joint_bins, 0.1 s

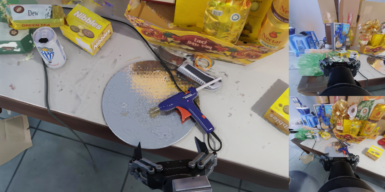R joints -107 65 68 130 20 -35 -38, 330 -333 163, 73 28 -62, 36 -93 0, 102. L joints 92 -78 -26 -128 -10 24 -2, 435 173 160, 92 -15 -36, -16 -99 2, 103. Camera 146 -347 710, 43 13 -89, 27 -96 -1

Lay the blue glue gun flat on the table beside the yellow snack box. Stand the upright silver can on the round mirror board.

137 113 121 118 128 125 126 226 119 126 136 129 129 142 123 255
